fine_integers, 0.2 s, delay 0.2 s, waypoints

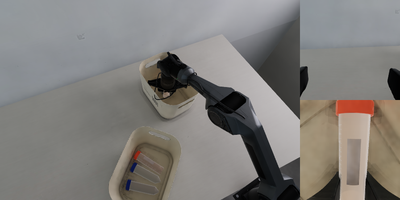R 521 -268 24, 11 -11 -99, -56 -83 2, 28. L 182 295 265, 99 -3 -10, -4 -99 -10, 99. Camera 146 29 754, 44 -25 -86, -49 -87 0
52055,-26846,2378,29319,-8975,2173,2780,18192,29492,26472,-22862,1576,-20808,9940

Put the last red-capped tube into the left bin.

50111,-26137,7837,29435,-8881,2427,0,18194,29489,26492,-22859,1571,-20819,9940
